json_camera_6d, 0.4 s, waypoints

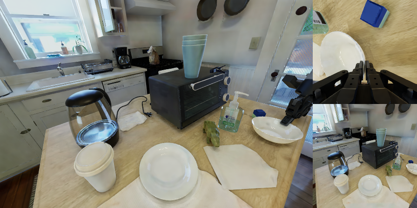R 501 65 446, -40 87 28, 85 24 46, 5. Camera 351, -7 -88 -47
{"arm": {"position": [0.501, 0.065, 0.446], "rotation": [-0.337, -0.422, 0.842, 0.852, 0.244, 0.463], "gripper": 0.005}}

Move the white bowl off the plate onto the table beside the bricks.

{"arm": {"position": [0.501, 0.064, 0.446], "rotation": [-0.330, -0.422, 0.844, 0.857, 0.241, 0.456], "gripper": 0.026}}
